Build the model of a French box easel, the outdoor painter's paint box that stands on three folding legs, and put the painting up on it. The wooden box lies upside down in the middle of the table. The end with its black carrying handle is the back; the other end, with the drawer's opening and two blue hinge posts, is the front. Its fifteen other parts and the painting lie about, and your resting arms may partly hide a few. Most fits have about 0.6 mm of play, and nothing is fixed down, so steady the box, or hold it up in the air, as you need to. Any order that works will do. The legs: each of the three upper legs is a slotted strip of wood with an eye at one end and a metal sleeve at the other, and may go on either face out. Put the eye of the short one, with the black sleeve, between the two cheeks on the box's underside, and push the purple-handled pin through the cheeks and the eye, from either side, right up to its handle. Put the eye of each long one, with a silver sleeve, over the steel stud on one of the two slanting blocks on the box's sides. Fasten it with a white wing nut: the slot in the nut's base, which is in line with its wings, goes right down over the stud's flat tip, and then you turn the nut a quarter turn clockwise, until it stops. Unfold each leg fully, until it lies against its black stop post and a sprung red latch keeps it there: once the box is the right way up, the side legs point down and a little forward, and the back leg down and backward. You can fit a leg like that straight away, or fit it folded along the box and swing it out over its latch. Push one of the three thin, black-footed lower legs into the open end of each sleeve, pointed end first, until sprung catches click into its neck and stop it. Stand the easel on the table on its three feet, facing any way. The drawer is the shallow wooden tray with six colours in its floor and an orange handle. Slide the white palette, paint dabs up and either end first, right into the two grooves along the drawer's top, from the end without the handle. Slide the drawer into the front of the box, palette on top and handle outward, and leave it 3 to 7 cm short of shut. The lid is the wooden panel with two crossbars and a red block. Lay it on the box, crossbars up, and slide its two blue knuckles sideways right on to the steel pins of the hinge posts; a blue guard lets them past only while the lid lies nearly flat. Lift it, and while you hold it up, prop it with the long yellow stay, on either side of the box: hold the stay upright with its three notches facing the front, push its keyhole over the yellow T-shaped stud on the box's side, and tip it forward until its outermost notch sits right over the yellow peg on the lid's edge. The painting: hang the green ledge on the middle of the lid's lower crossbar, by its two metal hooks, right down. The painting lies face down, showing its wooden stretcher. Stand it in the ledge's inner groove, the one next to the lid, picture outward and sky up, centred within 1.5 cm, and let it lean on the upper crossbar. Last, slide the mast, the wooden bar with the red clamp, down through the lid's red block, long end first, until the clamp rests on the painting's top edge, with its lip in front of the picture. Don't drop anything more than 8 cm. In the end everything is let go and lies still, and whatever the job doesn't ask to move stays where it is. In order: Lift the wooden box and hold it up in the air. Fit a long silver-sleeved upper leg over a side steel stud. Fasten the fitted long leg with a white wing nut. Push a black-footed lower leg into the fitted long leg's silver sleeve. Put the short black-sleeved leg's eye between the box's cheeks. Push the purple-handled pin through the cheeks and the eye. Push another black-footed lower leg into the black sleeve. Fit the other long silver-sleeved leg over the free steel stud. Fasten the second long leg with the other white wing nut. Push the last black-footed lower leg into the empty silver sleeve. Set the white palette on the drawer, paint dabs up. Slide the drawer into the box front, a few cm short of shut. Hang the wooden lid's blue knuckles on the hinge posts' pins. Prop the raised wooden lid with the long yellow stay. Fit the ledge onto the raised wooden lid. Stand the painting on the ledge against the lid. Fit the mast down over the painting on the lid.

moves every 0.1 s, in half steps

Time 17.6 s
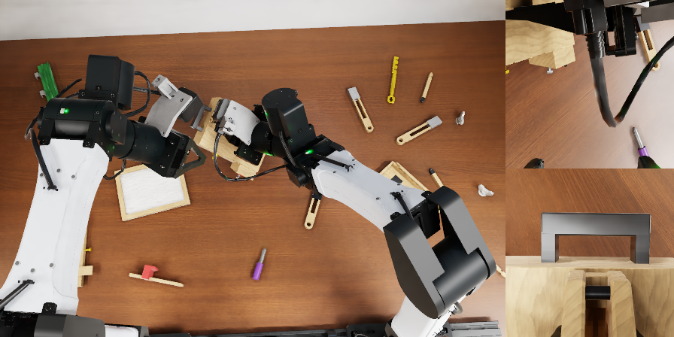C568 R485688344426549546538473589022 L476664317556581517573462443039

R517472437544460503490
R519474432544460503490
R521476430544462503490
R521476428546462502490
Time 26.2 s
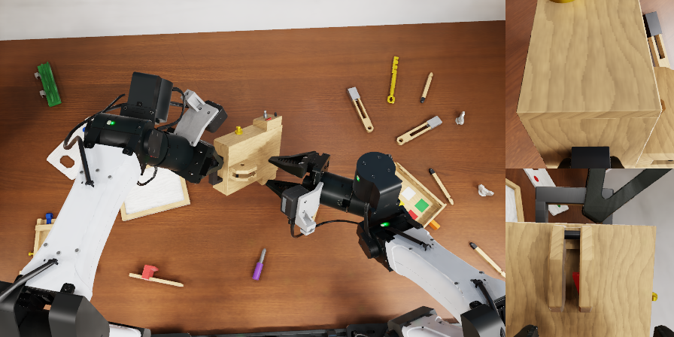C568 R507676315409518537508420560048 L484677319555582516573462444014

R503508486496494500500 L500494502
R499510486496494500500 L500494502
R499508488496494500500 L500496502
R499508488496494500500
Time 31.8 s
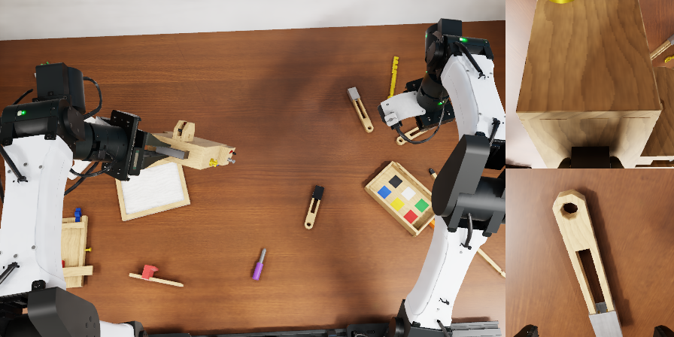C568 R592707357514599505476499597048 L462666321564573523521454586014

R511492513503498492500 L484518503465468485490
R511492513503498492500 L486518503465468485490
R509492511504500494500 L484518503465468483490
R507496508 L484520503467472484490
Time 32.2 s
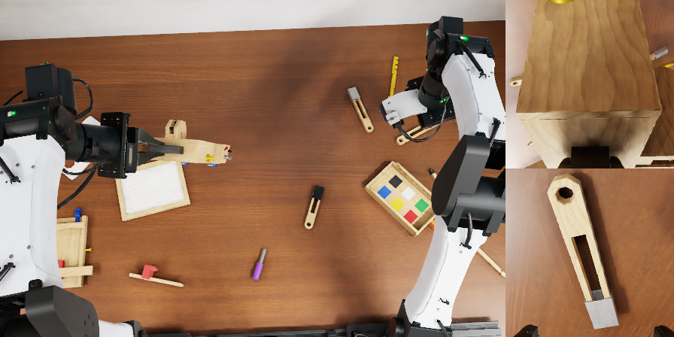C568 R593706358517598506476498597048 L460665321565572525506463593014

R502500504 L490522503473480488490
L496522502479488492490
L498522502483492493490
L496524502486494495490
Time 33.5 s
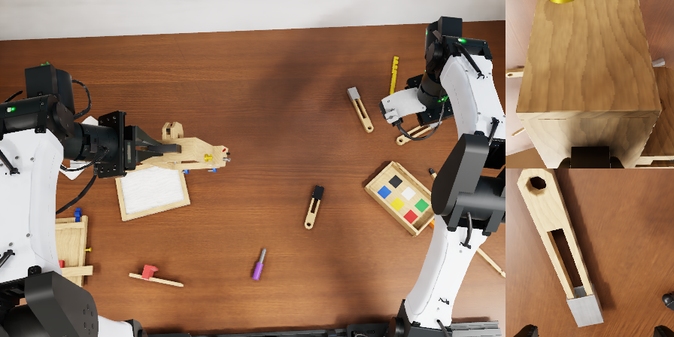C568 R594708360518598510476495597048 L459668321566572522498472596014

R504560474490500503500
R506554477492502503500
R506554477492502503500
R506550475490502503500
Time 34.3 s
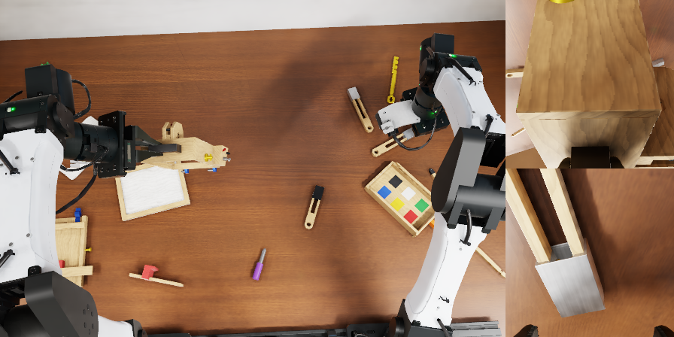C568 R595718359518598509476496597048 L459668322566572522498472596014

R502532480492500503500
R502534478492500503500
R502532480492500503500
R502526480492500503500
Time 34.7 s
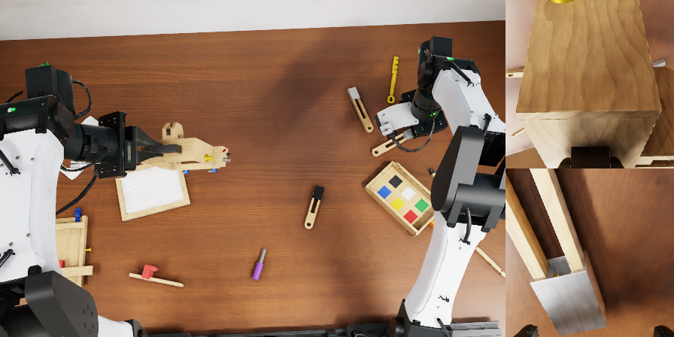C568 R595721359518598508477496597048 L459668321566572522498473596014

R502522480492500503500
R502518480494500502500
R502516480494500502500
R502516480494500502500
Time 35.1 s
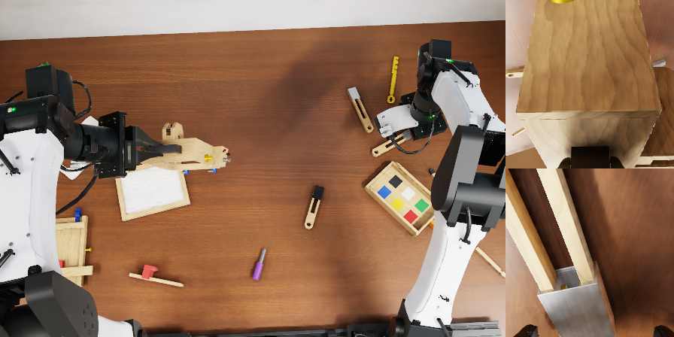C568 R596722358518598507477498597048 L459668321566572522498473596014

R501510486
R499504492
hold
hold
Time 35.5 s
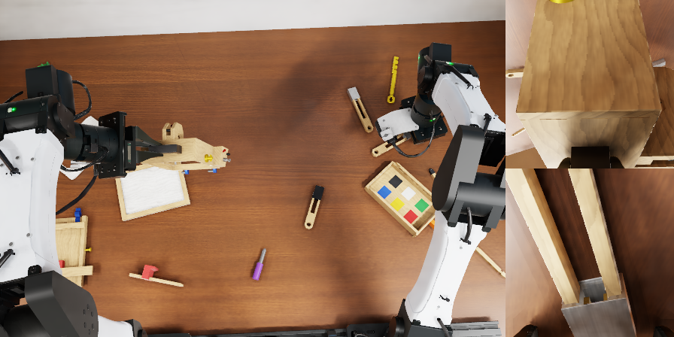C568 R596723356518598505477499597048 L459668321566572522498473596014

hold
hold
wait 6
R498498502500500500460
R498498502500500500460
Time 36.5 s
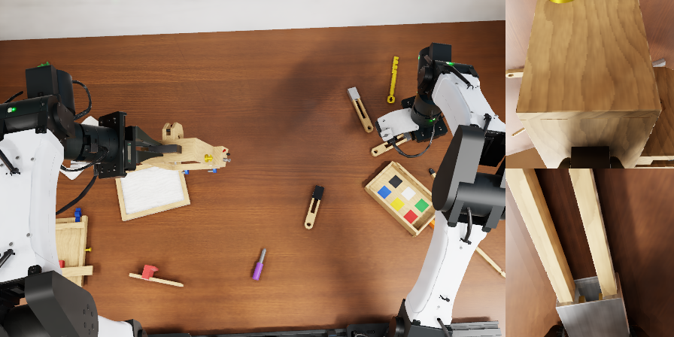C568 R596723356518598505477499597024 L459668321566572522498473596014

R498498502500500500474
R498498502500500500480
R498498502500500500480
R498498502502500500480
R500498504
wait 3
R498498500500500500517
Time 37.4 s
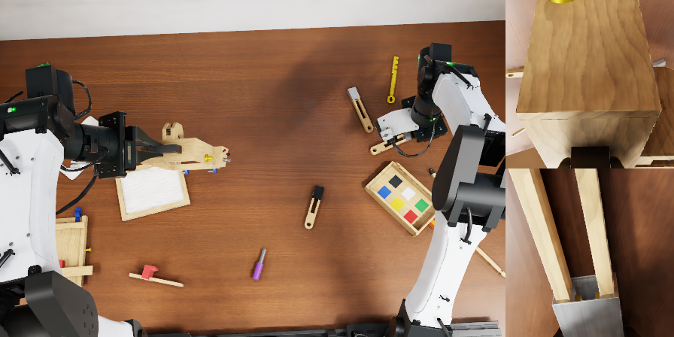C568 R596723357518598505477499597021 L459668321566572522498473596014

R500498500500500500517
R500498500500500500514
hold
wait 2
R481490493500494500500
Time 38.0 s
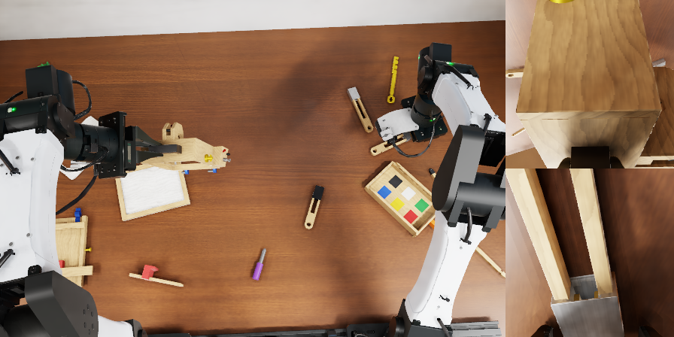C568 R596723357517598505477499597036 L459668321566572522498473596014

R463482489500488500500
R448484480500484500500
R438486481502480500500
R451490486502482500500
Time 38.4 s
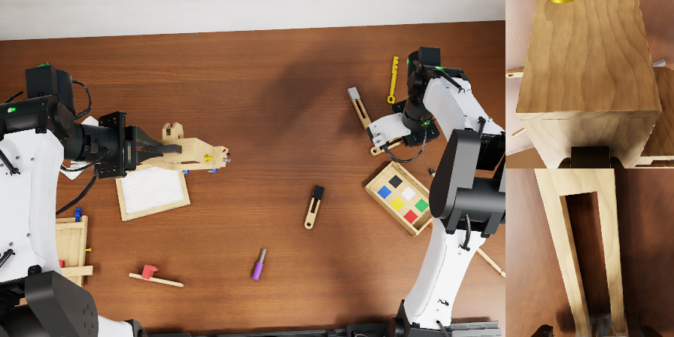C568 R589722353517598506470500595036 L459668321566572522498473596014

R461492487500484500500
R469494488500486500500
R467494488500488500500
R469492492502488500500
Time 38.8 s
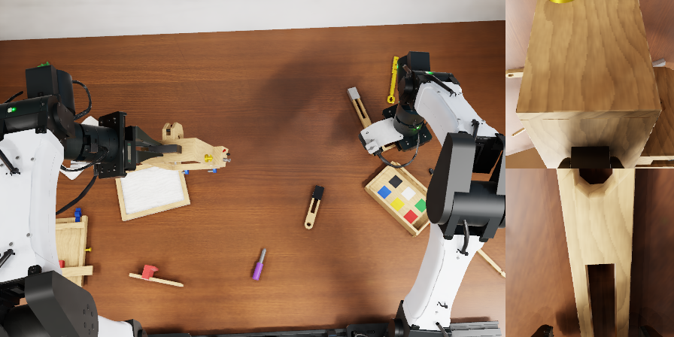C568 R585722351516598506465500594036 L459668321566572522498473596014

R473492494502490500500
R477496494502492500500
R480500496502492500500
R482504495502492498500
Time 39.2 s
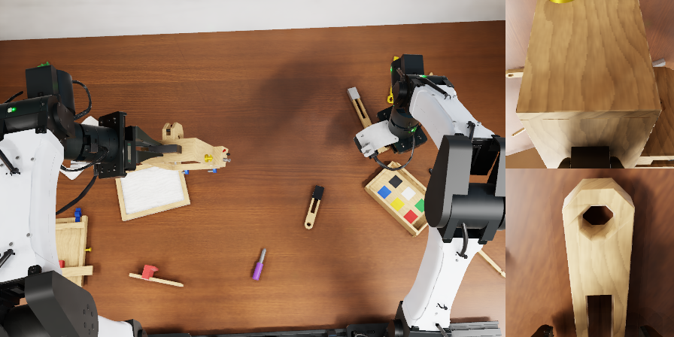C568 R582723350516598507462500593036 L459668321566572522498473596014

R482504495500492498500
R486500495500494500500
R490498497
R492498497
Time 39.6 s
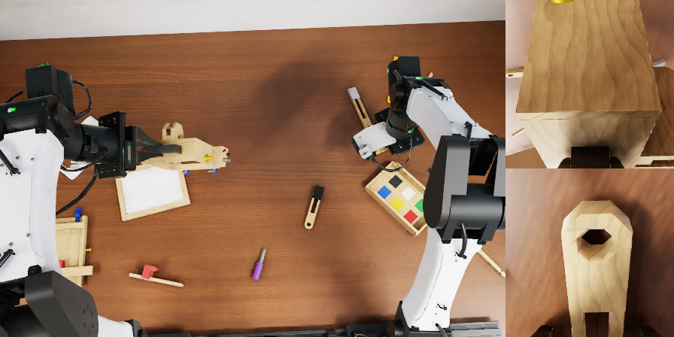C568 R581723350516598507461499592036 L459668321566572522498473596014

R492498497
R492498497
R492498497
R492498499
R494498500
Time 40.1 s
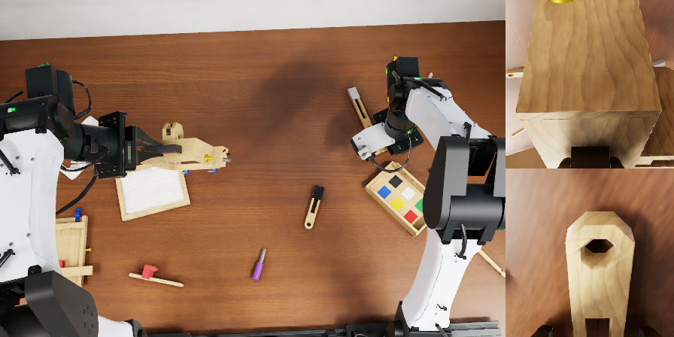C568 R580723350516598507460500592036 L459668321566572522498473596014

hold
hold
hold
hold
R500498500502500498464
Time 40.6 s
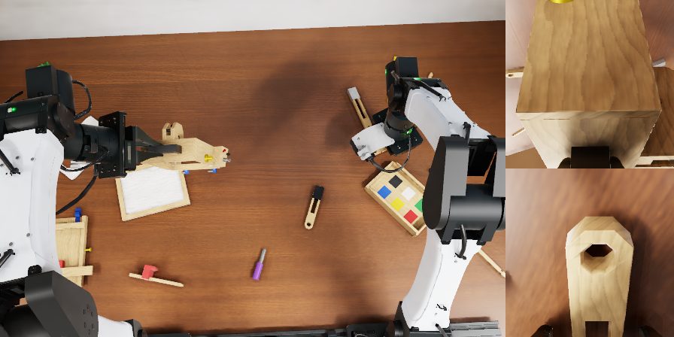C568 R580723350516598508460500591026 L459668321566572522498473596014

R500498500502500498464
R502498500500500498485
R504498502500500500485
R504498502500500500485
R504498504
R504498504
R504498504
R504498504
R502498504
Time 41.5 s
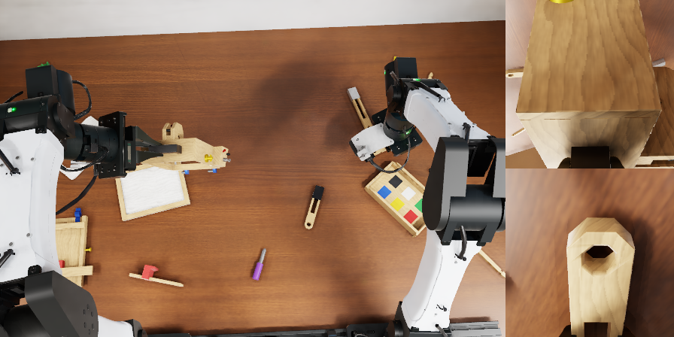C568 R580723349516598508459499591017 L459668321566572522498473596014

R500498504
R500498504
R500498506
R500498506
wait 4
R500480498
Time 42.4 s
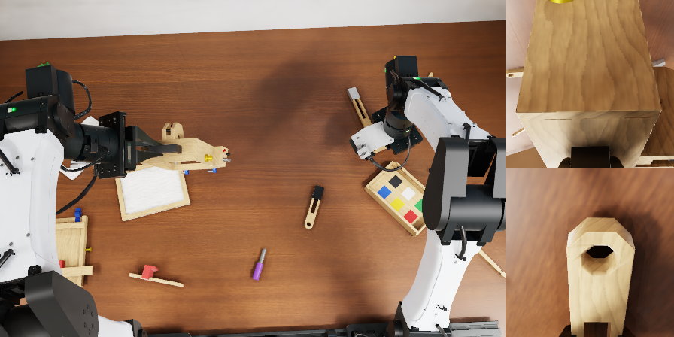C568 R580722350516598509459499591017 L459668321566572522498473596014

R500456498
R479436516511500507490
R459422539525498516490
R436432551534496525490
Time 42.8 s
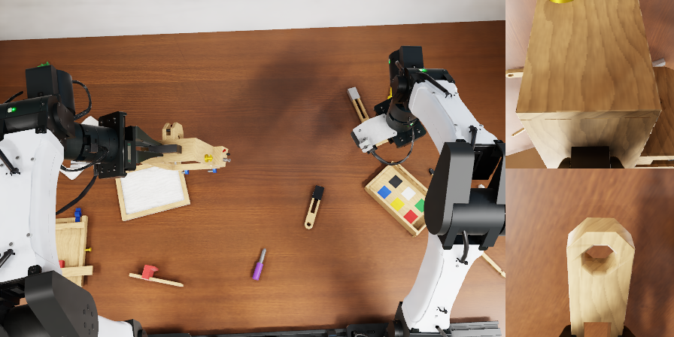C568 R578715353513598514458493591017 L459668321566572522498473596014

R418452552536492531490
R430478531522494526490
R427496514516492527490
R421506512518492531490
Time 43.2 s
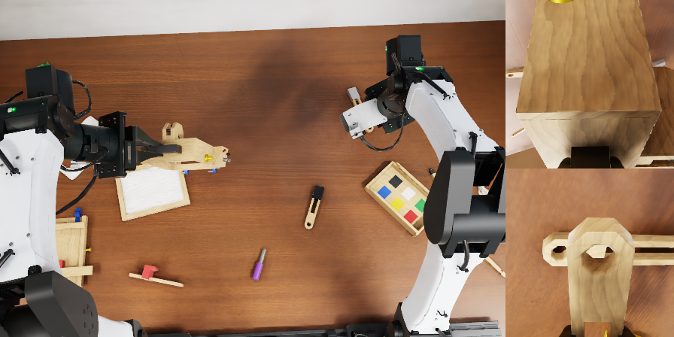C568 R568709363500594533456471585017 L459668321566572522498473596014

R407502513525488534490
R400498508525484538490
R398494502523482538490
R399494496521480539490
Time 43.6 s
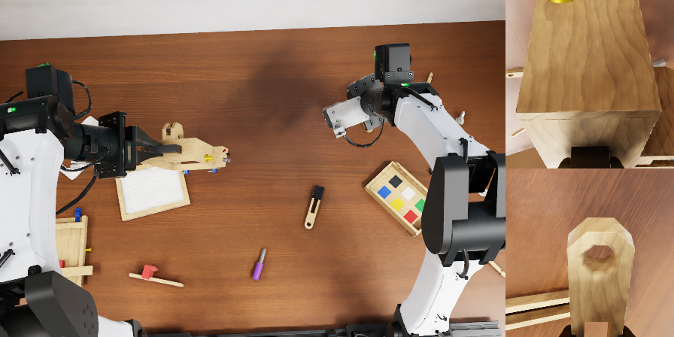C568 R555708369482585550456448573017 L459668321566572522498473596014

R397494488521478539490
R396492482519476539490
R398490472517474537490
R399488466517472537490
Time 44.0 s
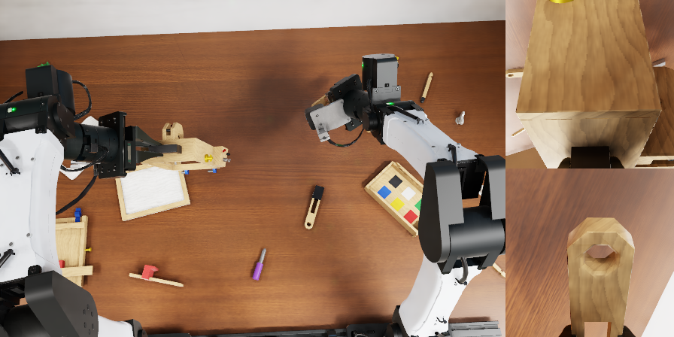C568 R541705371463570561458429557017 L459668321566572522498473596014

R400484457517470537490
R402484449517470535490
R403482439515468535490
R405482433515466533490
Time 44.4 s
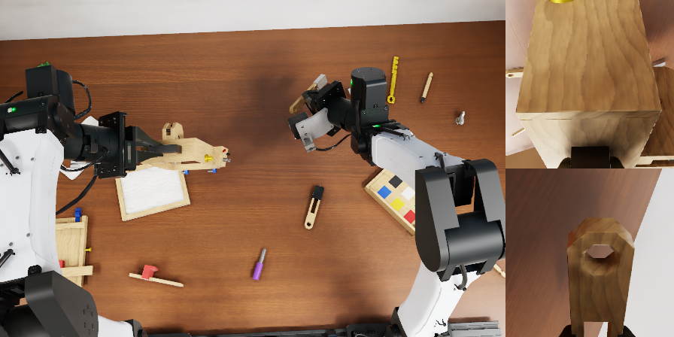C568 R527700368444552564463415537017 L459668321566572522498473596014

R410484425512464531490
R416484420512464529490
R439494432504472522490
R442494428504472520490
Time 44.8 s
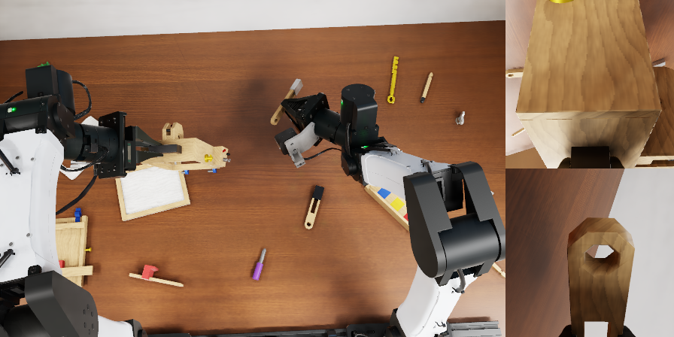C568 R515696360428536560470407520017 L459668321566572522498473596014

R442488422508470521490
R448494428505474518490
R446498422503472516490
R448496422503472516490
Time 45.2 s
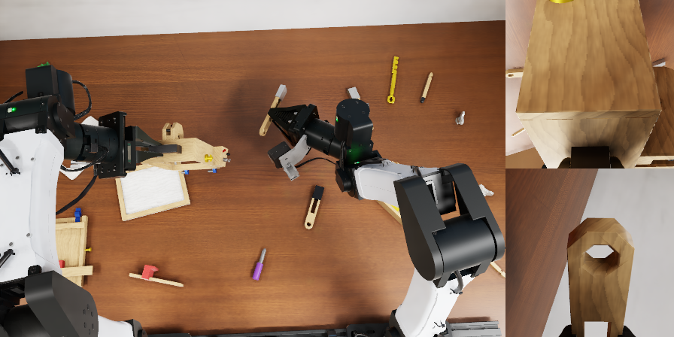C568 R508693352419524553476403506017 L459668321566572522498473596014

R450500422503472514490
R454512427499476512490
R461520439497480508490
R466530448490484507490
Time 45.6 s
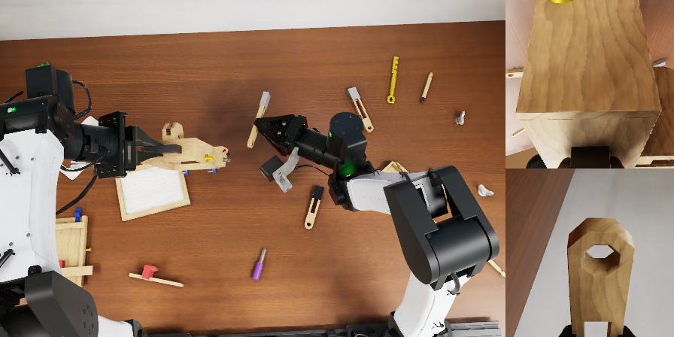C568 R500689345412513546482402495017 L459668321566572522498473596014

R473540456488488503490
R477544460486490501490
R481544463486492501490
R483542465488492501490
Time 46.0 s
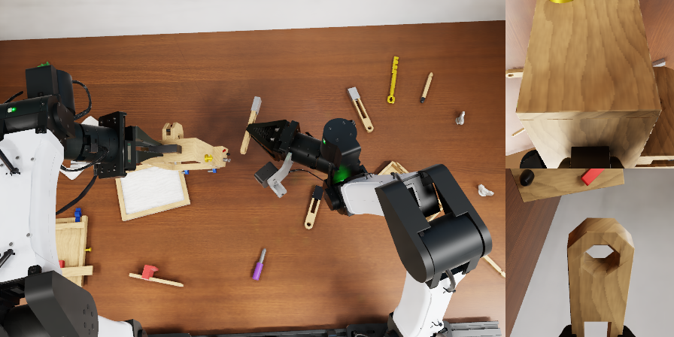C568 R497689342410511542485401492017 L459668321566572522498473596014

R485544465488492501490
R485544465488492501490
R487542467486492499490
R492540473484494499490
